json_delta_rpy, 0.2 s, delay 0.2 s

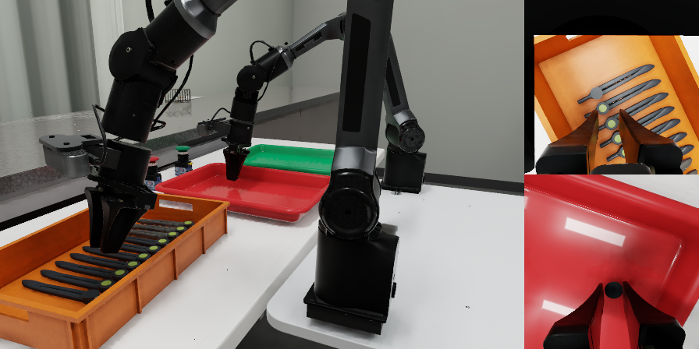R 357 -91 34, 14 12 -98, 31 -95 -7, 20. L 292 377 73, 16 29 -95, 93 -37 4, 25. Camera -89 745 293, 39 -88 -27, -91 -41 0

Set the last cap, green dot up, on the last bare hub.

{"right": {"position": {"x": -7.8, "y": 10.5, "z": 12.3}, "rotation": {"roll": 4.6, "pitch": -0.3, "yaw": -0.9}, "grip": 0.15}, "left": {"position": {"x": -4.9, "y": -20.2, "z": 10.8}, "rotation": {"roll": -5.3, "pitch": 0.1, "yaw": 0.6}}}
